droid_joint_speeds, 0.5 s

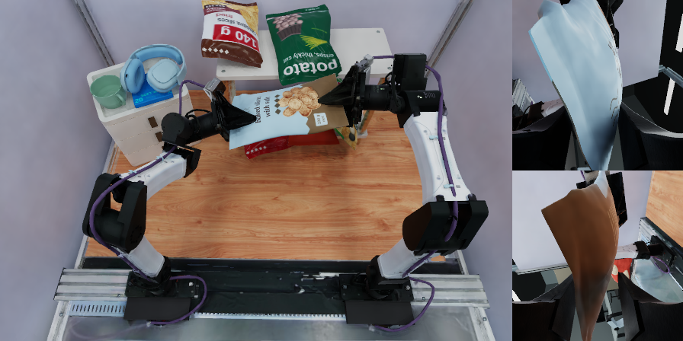R joints 2 92 98 -42 -73 56, 327 -120 407, 21 96 -17, -5 -17 -98, 42. L joints -18 93 56 67 57 -107, 312 35 370, 19 -94 28, -19 25 95, 47. Camera -166 13 953, 51 2 -86, 2 -100 -2

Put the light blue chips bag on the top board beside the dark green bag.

[0.00, 0.00, 0.00, 0.00, 0.00, 0.00, 0.58, 0.01, 0.00, -0.01, 0.00, -0.02, 0.01, 0.00]
